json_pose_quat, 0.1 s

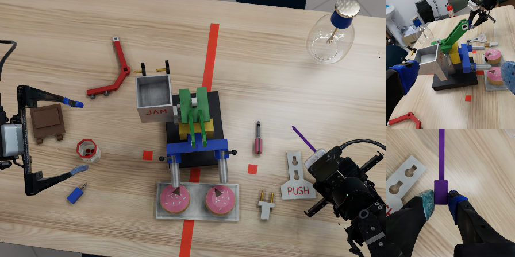R 309 -249 55, 68 23 -69, 64 -64 42, 13. L 250 172 234, 25 -96 -14, -93 -20 -30, 91. Camera 60 -25 895, 32 4 -95, 12 -99 0
{"right": {"position": [0.309, -0.249, 0.055], "rotation": [0.057, 0.817, 0.421, 0.390], "gripper": 0.013}, "left": {"position": [0.250, 0.172, 0.234], "rotation": [0.317, 0.517, -0.548, 0.576], "gripper": 0.091}}

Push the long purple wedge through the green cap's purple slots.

{"right": {"position": [0.324, -0.234, 0.057], "rotation": [0.083, 0.772, 0.455, 0.437], "gripper": 0.000}, "left": {"position": [0.251, 0.172, 0.234]}}
